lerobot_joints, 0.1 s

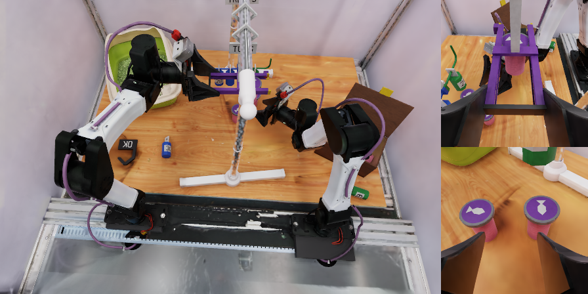R joints 14 116 39 71 -37 -2, 416 -94 87, 62 78 -8, 78 -62 -3, 62. L joints -13 82 63 18 74 1, 310 63 332, 5 -100 0, -100 -5 0, 64. Camera -193 27 921, 46 2 -89, 6 -100 1
{"right_j1.pos": 14.0, "right_j2.pos": 115.8, "right_j3.pos": 39.0, "right_j4.pos": 71.1, "right_j5.pos": -37.4, "right_j6.pos": -1.9, "right_grip.pos": 71, "left_j1.pos": -13.4, "left_j2.pos": 82.1, "left_j3.pos": 62.9, "left_j4.pos": 18.0, "left_j5.pos": 73.6, "left_j6.pos": 1.4, "left_grip.pos": 73}

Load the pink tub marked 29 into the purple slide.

{"right_j1.pos": 11.8, "right_j2.pos": 127.5, "right_j3.pos": 45.3, "right_j4.pos": 78.9, "right_j5.pos": -36.1, "right_j6.pos": -2.2, "right_grip.pos": 72, "left_j1.pos": -13.4, "left_j2.pos": 82.1, "left_j3.pos": 62.9, "left_j4.pos": 18.0, "left_j5.pos": 73.6, "left_j6.pos": 1.4, "left_grip.pos": 54}
